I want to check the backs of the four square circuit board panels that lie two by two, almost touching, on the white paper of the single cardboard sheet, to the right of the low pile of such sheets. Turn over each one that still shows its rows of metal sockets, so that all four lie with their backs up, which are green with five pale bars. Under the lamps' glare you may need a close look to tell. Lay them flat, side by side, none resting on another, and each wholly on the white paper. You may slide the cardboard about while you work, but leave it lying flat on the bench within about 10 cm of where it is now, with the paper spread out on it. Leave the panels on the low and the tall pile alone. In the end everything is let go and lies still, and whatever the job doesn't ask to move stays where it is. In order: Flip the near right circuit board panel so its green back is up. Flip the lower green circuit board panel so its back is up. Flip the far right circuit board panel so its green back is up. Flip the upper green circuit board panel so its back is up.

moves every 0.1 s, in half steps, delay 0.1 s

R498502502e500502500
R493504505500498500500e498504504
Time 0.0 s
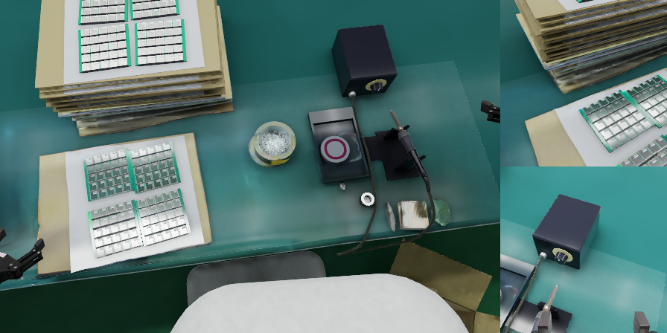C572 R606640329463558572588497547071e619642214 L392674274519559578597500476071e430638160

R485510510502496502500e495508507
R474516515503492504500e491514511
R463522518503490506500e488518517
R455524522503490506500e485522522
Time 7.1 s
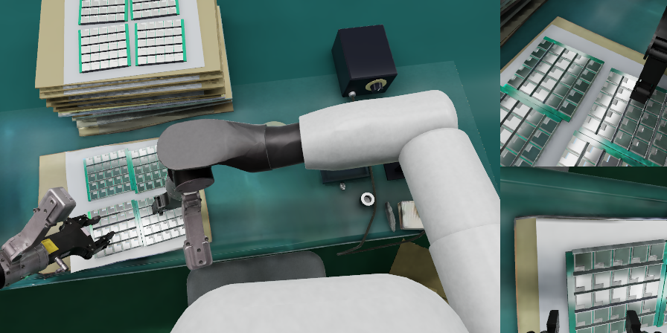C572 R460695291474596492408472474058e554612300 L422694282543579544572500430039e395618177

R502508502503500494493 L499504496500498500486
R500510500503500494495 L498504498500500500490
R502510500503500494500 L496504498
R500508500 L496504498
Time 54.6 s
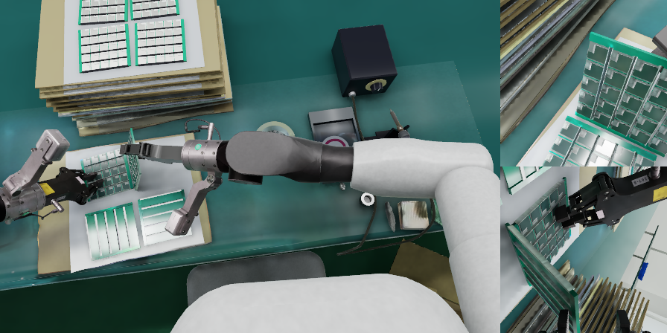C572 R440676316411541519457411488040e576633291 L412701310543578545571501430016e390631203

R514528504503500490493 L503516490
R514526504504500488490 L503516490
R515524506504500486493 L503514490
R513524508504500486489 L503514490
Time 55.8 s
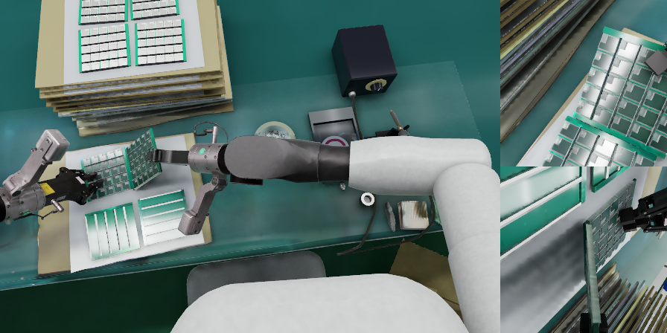C572 R445688318419554522442420484005e575632292 L412701310543578545571501430016e390631203

R504502501 L503514490
R502502500 L503514490
L503516490
R508486503 L503516490
R512470504 L503514490
R509448505 L503514490
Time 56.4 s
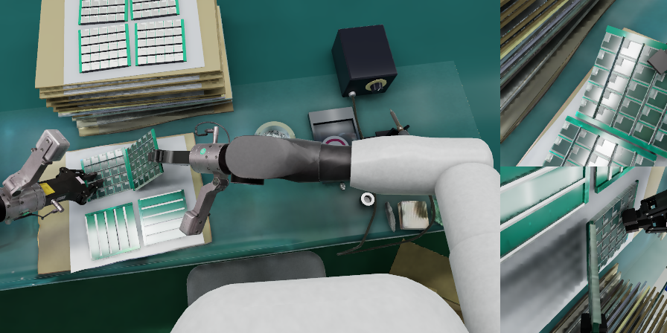C572 R446688318420555522441421483005e576631293 L412701310543578545571501430016e390631203

R505434505 L503516490
R503426504 L503516490
R503426506 L503516490
R501452504 L503516490
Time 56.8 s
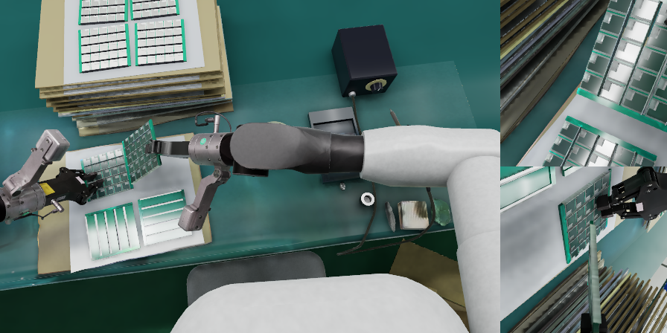C572 R448676318420556521441421484005e578627294 L412701310543578545571501430016e390631203

R499480504 L503514490
L503514490
L503516490
L503516490
L503516490
L503516490
L503514490
R500500502537474491496 L501510492
R500500500575448479496 L501506494
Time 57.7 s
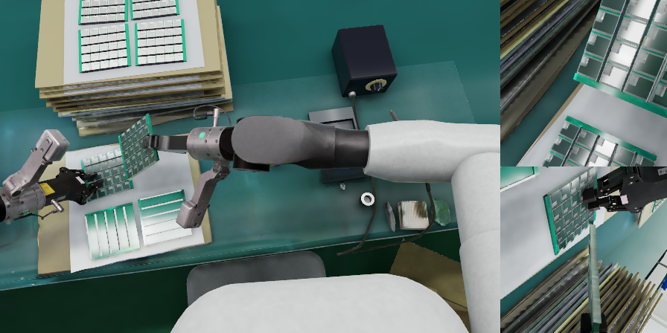C572 R447671318419555522441422477005e579623295 L412701310543578545571501430016e390631203

R502502500590438473496 L501502496
R500500498590436473496 L500498500
R500500498588436475496 L500490500
R500500498588436475496 L500482500
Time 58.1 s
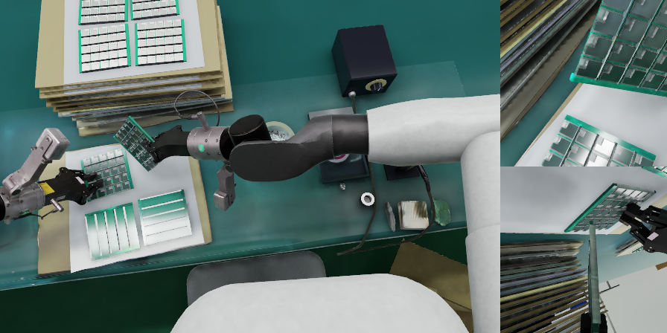C572 R448671319419555521456468416005e577611300 L412700310543579544571500430017e390630203

R500502498590438473496 L500474500
R500502498590438473496 L500474498
R499502494588436473496 L500484500520536521500
R501502496588436473496 L502496500539572539500
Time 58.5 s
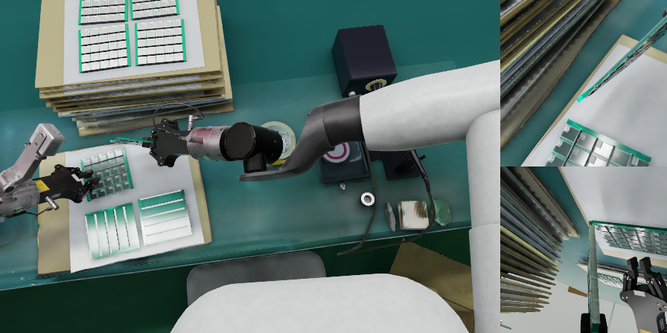C572 R448671320420556521499535406005e571597302 L412695310543579544568504427017e389628203

R501514492559468479496 L503504494539576543500
R501526490528502487496 L499504496535568539500
R499530480513508492496 L500500500528552530500
R499530480511508491496 L500500500527552528500
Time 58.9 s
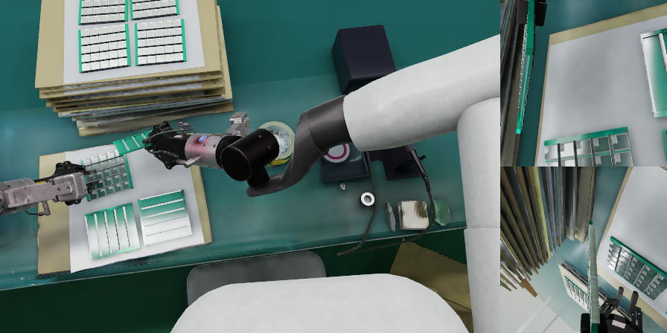C572 R448673320423557530520565427005e563590302 L413695310543579544518540410017e386622204

R500532484515510492496 L500500502534562533500
R499530480513508494496 L498500502529552528500
R499532480511508493496e480542499 L500500500529550528500
R498532484513510492496e478552497 L500498502534560533500
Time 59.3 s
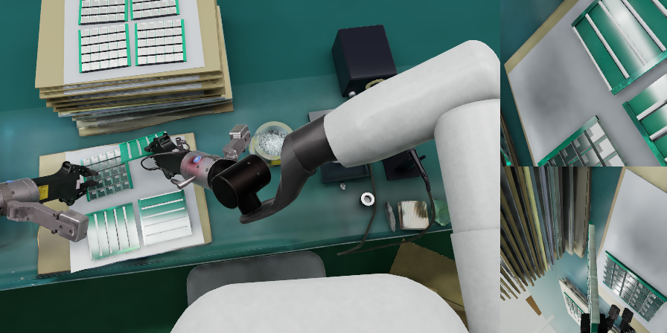C572 R448678318429557542518572432005e558594302 L413695310543579544472558423017e385621205

R494528481511508493496 L502498500529552528500
R492528481509506495496 L500498502513530522506
R496530485511510493496 L498498502505518521506
R498528486511508493496e485554492 L500496502502514518500
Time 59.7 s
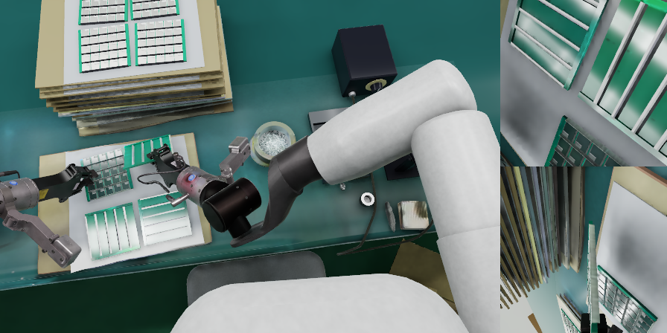C572 R448683317435556552517577438005e553602301 L412696310540581543440559446020e385620205

R496528483506504497496e493556491 L496496499502514518507
R497530490504506499496 L494496499503516521507
R499528492506506497496 L498496500502512518505
R495516489502502498514 L498496502501514522507
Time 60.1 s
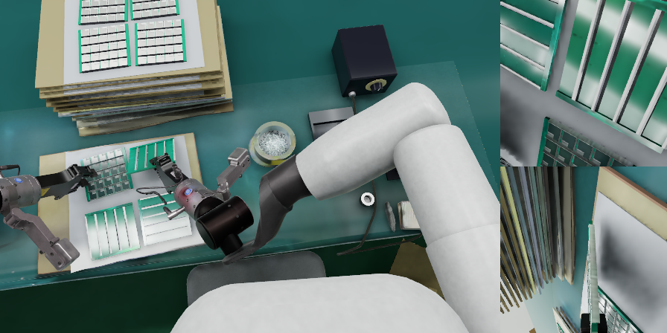C572 R448688316439554558516580442005e551611300 L411695310532586540427550453027e385619206

R499508492500500498506e507524495 L494496501503520527506
R504508488498500498511e512524498 L494494501504522529510
R508516481492500499506 L494496501504520529507
R507520477490498499505 L496496499502520529510
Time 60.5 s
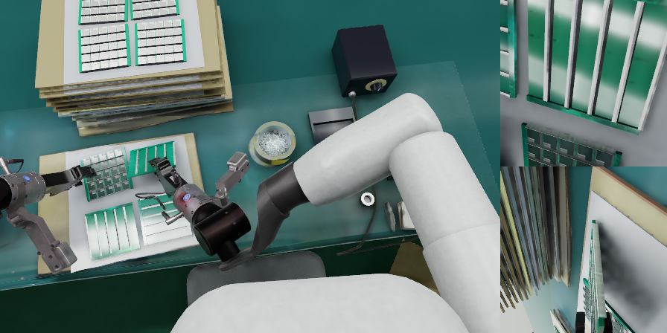C572 R448689314440555559516580443015e551615299 L409695310520590539413534464037e384619208

R505520480490500499500 L494496499502520529507
R504514486492500497500 L500496502502512516505
R502514486494500497500 L504498501501504504500
R502514486494500499500e506514497
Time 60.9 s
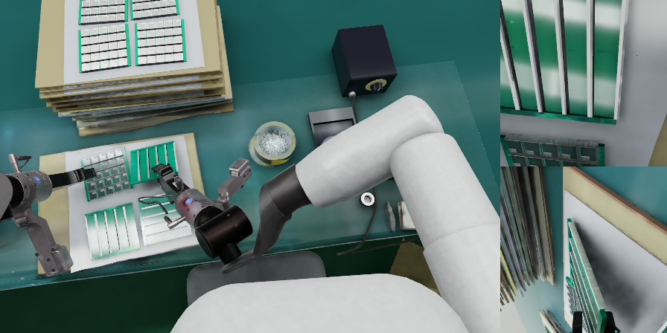C572 R449692311441558556517577438018e552616299 L407694310510592538406521473045e384619208

R502514486494500499500e508516497
R504514488494500499500
R504514488
R502514488
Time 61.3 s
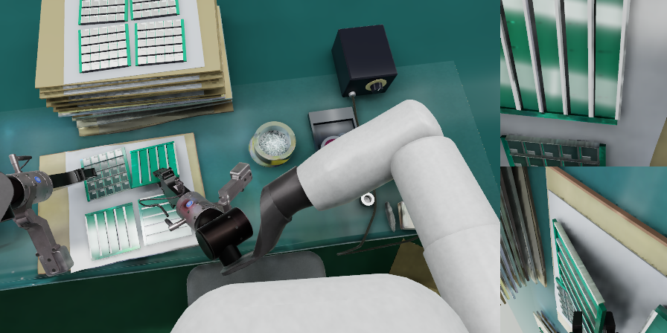C572 R450695309442561554518574436018e553618298 L408694310510592539406521474045e384618208

R501510490
R502506488
R502502486
R504504484
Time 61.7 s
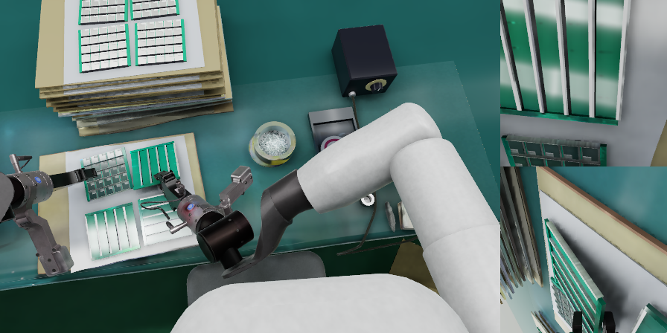C572 R450696308441561554517574435018e553619298 L408694310510592539406521474045e384618208

R504504488
R503504490
R503502490
R504502488
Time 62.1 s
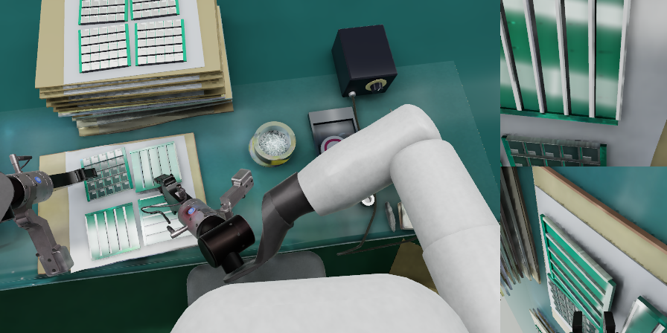C572 R450696306441560554518574436018e553620297 L408694310510592539406521474045e384618208

R504502488
R501500490
R501496492
R501494494
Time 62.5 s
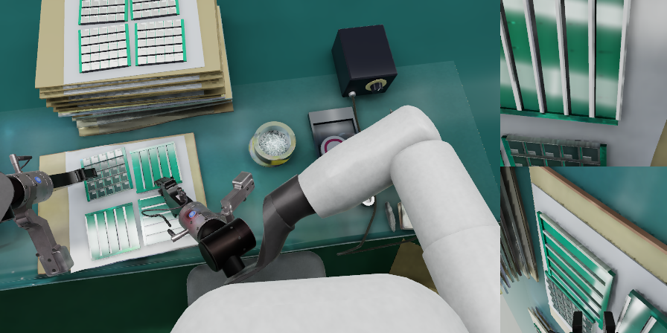C572 R451695305441561554518574436018e553620297 L408694310510592539406521474045e384618208

R503492494
R502492496
R501492496
R500494498
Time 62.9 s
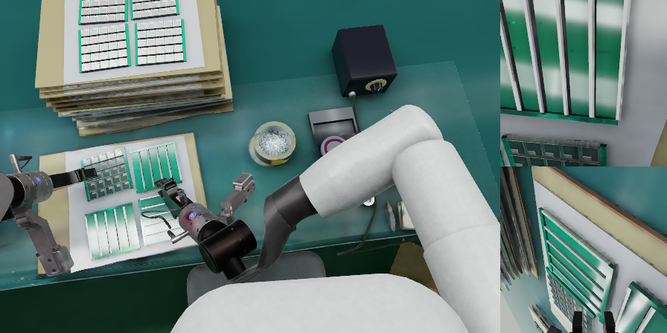C572 R451694304441561553518574435018e554620297 L408694310510592539406521474045e384618208

hold
hold
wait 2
R499508522496500498500e495480505
R495514574491500495500e488440517
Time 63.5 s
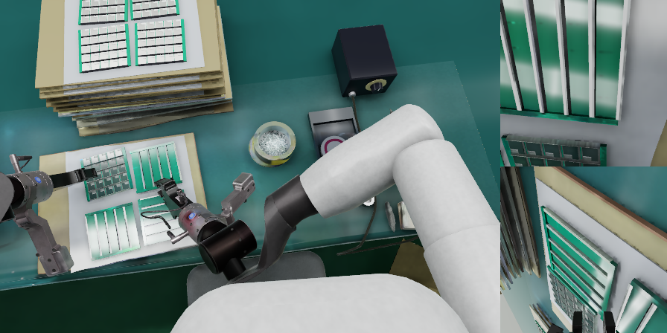C572 R451694304441561553518573435018e553618298 L408694310510592539406521474045e384618208

R489502622491500495500e481410520
R489482618496500498500e484420514
R496484564e491458505
R500496516
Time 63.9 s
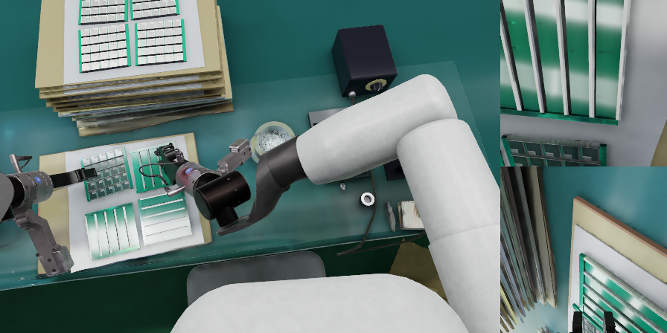C572 R449694322443566549519569430018e551606301 L408694310510592539406521474045e384618208

R499504496
R499502496
R499502496
R498502498
R498502498
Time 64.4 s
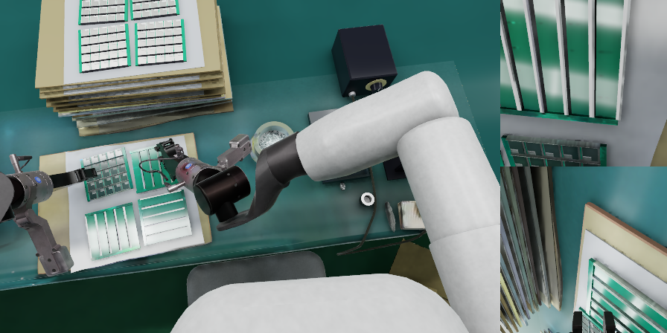C572 R449694323443566549520569430018e551605301 L408694310510592539406521474045e384618208

hold
hold
R500506500 L500506500500500502500
R500510502 L498512502
R500512502 L502514502498500502500
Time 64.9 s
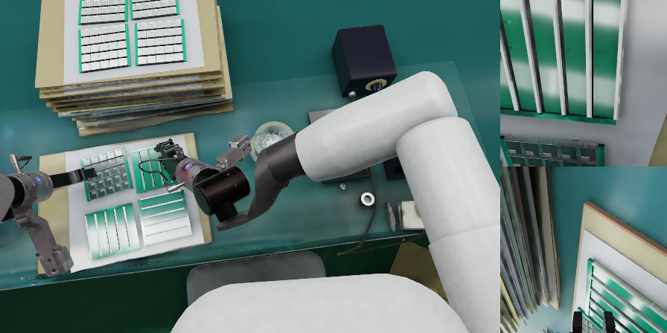C572 R449694323443566549520569430018e551606301 L407695310509592539406520474045e384619208

R498510500e510528497 L500512502
R498510498e514532498 L501510504
R502512498 L500510502500500502500
R502510502 L502510502
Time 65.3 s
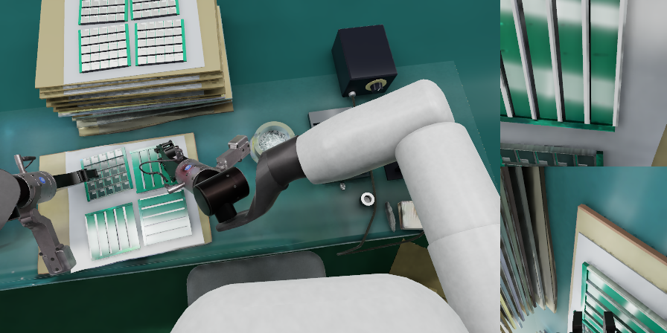C572 R449696323443566548520569430018e552609300 L407697310508592538405519474045e385621209

R502506502 L500510502
R504508499 L500510502
R504508497 L500510502
R504510497e510518497 L502510502500500502500
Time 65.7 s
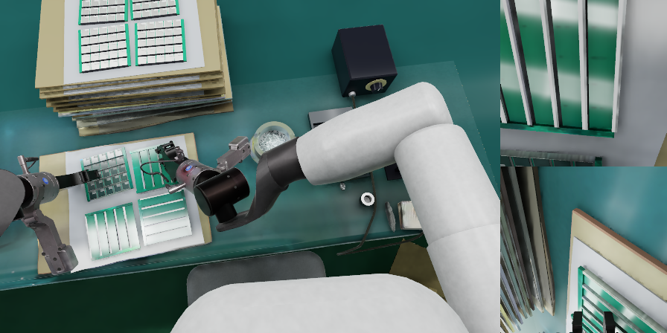C572 R449697323443566549520569430018e552610300 L407699310507592538405518474045e385623209

R504510497e510518497 L502506502
R507512495
R509514495
R509518495
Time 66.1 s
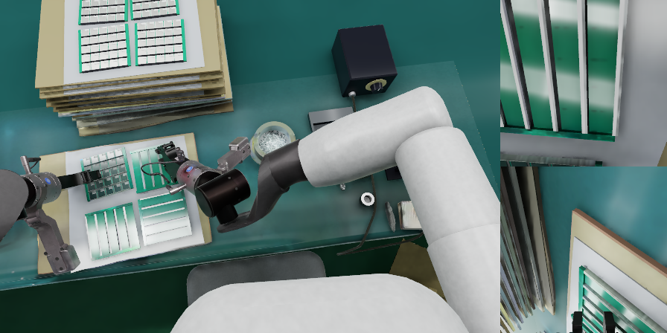C572 R449697323442565549520570431018e553612300 L407700310506592538405517474045e386624210

R511520493
R511518493
R511518493
R511518493
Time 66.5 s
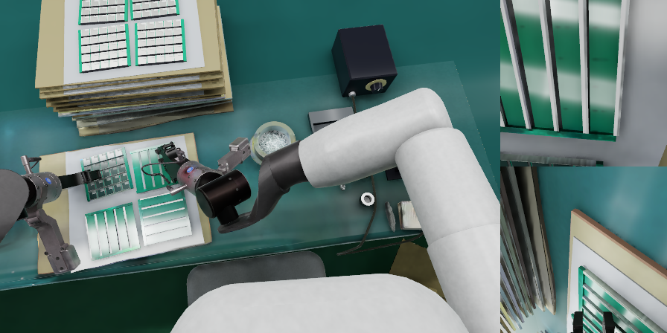C572 R449698323442564549519570431017e553613300 L407700310506592538405517474045e386624210

R511518493
R511518493
R511518493
R511518493
R511516493
R511518493 L502502500
R511518493 L506502501
R511516493 L508500501
R511518493 L510500501
R511518493 L514500502
R511518493 L512500502
